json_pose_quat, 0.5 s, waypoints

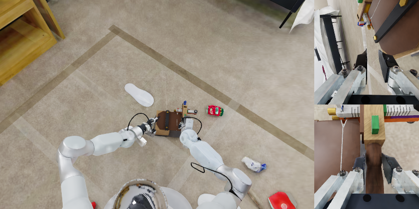R 604 -253 124, 62 -6 -78, -11 -99 -1, 24. L 603 -68 203, 62 -65 -43, -26 35 -90, 19. Camera 80 -30 1531, 43 -2 -90, -1 -100 2
{"right": {"position": [0.604, -0.253, 0.124], "rotation": [0.012, 0.942, -0.054, 0.330], "gripper": 0.024}, "left": {"position": [0.603, -0.068, 0.203], "rotation": [0.212, -0.292, 0.794, -0.490], "gripper": 0.019}}

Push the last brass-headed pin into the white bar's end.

{"right": {"position": [0.600, -0.252, 0.124], "rotation": [0.012, 0.942, -0.053, 0.330], "gripper": 0.000}, "left": {"position": [0.603, -0.069, 0.203], "rotation": [0.212, -0.292, 0.793, -0.491]}}
